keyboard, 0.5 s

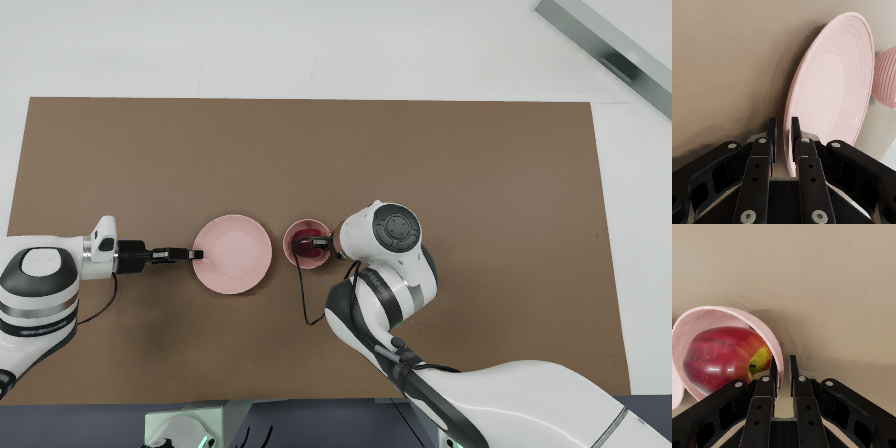R 2 716 57, -26 97 1, 96 26 -6, 14. L -338 737 36, 74 66 6, 66 -75 4, 16. Camera 759, 2 99 16, 100 -2 0

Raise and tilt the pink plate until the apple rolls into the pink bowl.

R> d40 r83 s3 z52 L> a55 r74 s4 z30
